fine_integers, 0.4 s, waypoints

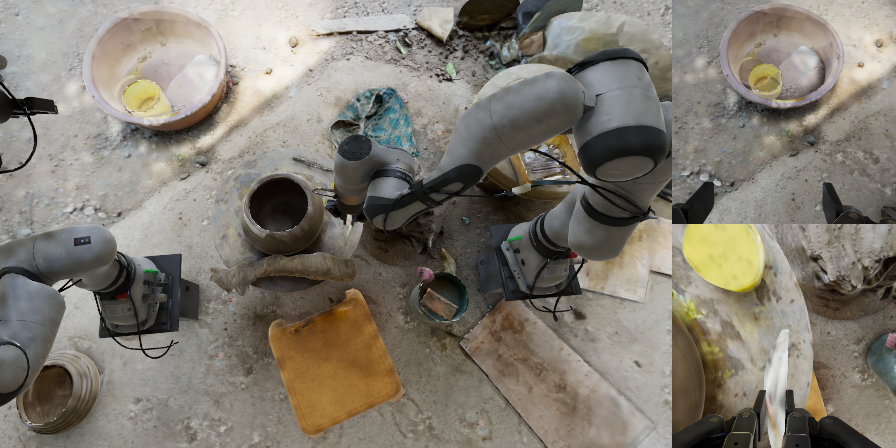R 97 -53 429, -13 3 -99, -30 -95 1, 20. L 349 671 704, 48 1 -88, 1 -100 0, 89. Camera -230 -1 1448, 30 -1 -95, -9 -100 -2
9716,-5270,42874,-30905,4773,2030,1959,34887,67111,70412,-30415,-150,-7740,8920

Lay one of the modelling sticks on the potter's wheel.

9900,-5153,37991,-30848,4763,1918,0,34888,67112,70412,-30415,-150,-7740,8920
